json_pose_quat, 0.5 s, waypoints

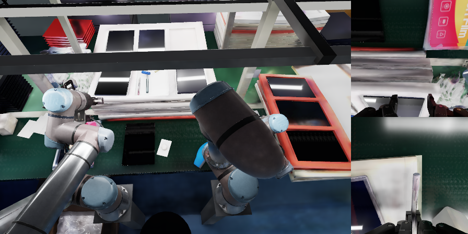R 345 -410 47, 47 6 -88, -2 100 6, 8. L 394 346 255, 61 0 -79, 0 100 0, 50. Camera -189 2 972, 56 -3 -83, -5 -100 1
{"right": {"position": [0.345, -0.410, 0.047], "rotation": [0.244, -0.001, 0.969, 0.032], "gripper": 0.008}, "left": {"position": [0.394, 0.346, 0.255], "rotation": [0.325, -0.002, 0.946, 0.001], "gripper": 0.050}}

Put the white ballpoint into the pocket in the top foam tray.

{"right": {"position": [0.336, -0.380, 0.194], "rotation": [0.244, -0.005, 0.969, 0.032], "gripper": 0.000}, "left": {"position": [0.394, 0.346, 0.256], "rotation": [0.324, -0.002, 0.946, 0.002]}}
